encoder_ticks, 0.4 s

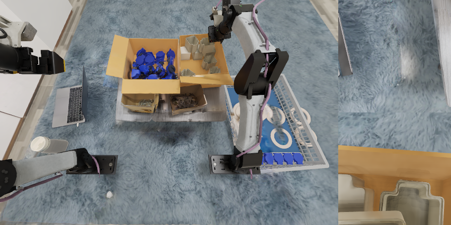R joints 4 144 142 -53 -4 -6, 614 -257 127, 57 10 -82, 19 -98 1, 4. L joints 13 77 97 -82 7 11, 278 352 300, 47 -2 -88, -2 -100 2, 94. Camera -7 -36 618, 38 1 -93, 0 -100 -1
2096,3687,3665,1443,2006,1977,4,2191,2928,3150,1110,2125,2178,94

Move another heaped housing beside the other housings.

2093,3720,3722,1438,1997,1963,0,2191,2928,3150,1110,2125,2178,94
